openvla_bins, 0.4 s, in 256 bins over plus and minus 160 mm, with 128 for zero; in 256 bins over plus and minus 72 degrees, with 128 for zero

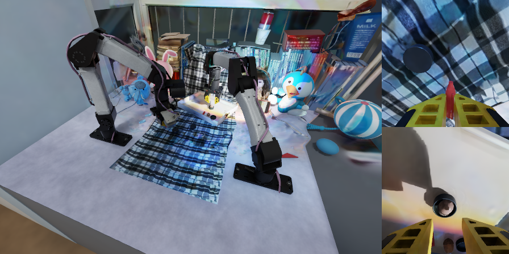R 121 -145 936, 0 78 63, 95 20 -24, 30. L -123 -17 790, 1 77 64, -83 36 -43, 7. Camera 532, -1 -77 -63

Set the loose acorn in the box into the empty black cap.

120 143 104 126 87 100 81 140 67 169 128 108 111 0
